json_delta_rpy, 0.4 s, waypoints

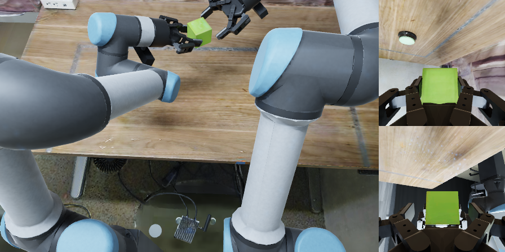R 621 -12 261, -43 75 -49, -87 -50 0, 85. L 588 43 255, 43 -75 -50, 87 50 0, 50. Camera -46 26 914, 45 2 -89, 4 -100 0

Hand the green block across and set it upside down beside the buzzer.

{"right": {"position": {"x": -7.2, "y": 13.0, "z": -6.8}, "rotation": {"roll": 0.0, "pitch": -0.1, "yaw": 0.0}}, "left": {"position": {"x": 0.0, "y": 0.0, "z": 0.2}, "grip": 0.12}}
